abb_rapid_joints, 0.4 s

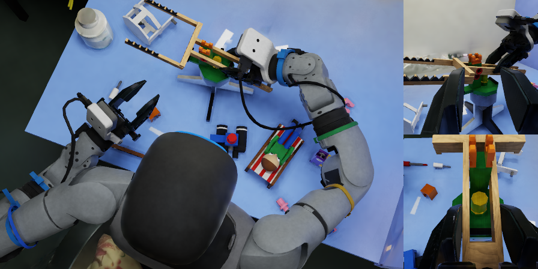R joints -69 -37 49 14 45 26 52, 314 41 170, 1 85 -52, 100 -1 0, 33. L joints 56 52 9 -48 -38 -31 -4, 186 149 229, 89 -43 16, -44 -90 0, 32. Camera -14 -32 1008, 20 8 -98, 36 -93 0
T_ROB_R: MoveAbsJ [-69.5,-36.9,49.3,13.8,45.0,26.2,52.3], vmax, fine, tool0;
T_ROB_R: g_MoveTo 32.5;
T_ROB_L: MoveAbsJ [55.8,52.5,8.6,-47.6,-37.5,-30.9,-4.4], vmax, fine, tool0;
T_ROB_L: g_MoveTo 32.3;

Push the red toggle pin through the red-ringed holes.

T_ROB_R: MoveAbsJ [-68.5,-36.1,49.8,14.5,44.2,24.8,51.9], vmax, fine, tool0;
T_ROB_R: g_MoveTo 0.0;
T_ROB_L: g_MoveTo 33.5;
